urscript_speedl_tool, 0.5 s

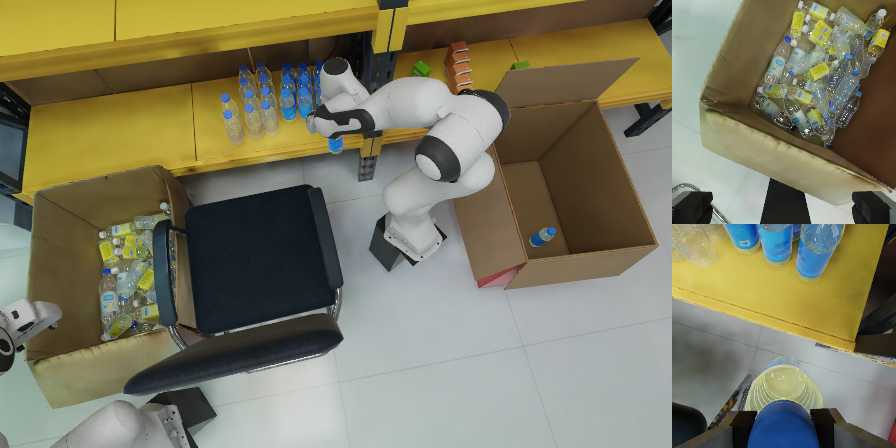R -3 1122 767, -1 100 2, 87 0 49, 30. L -781 1045 69, 0 100 -2, 78 1 62, 78. Camera 1734, 0 94 34, 100 0 0

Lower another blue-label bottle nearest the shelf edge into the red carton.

speedl(in_tool([-0.063, 0.095, -0.036, -0.02, -0.03, 0.21]), a=5) # right
rq_move(255) # right
speedl(in_tool([0.000, 0.000, 0.000, 0.00, 0.00, 0.00]), a=5) # left
rq_move(0) # left
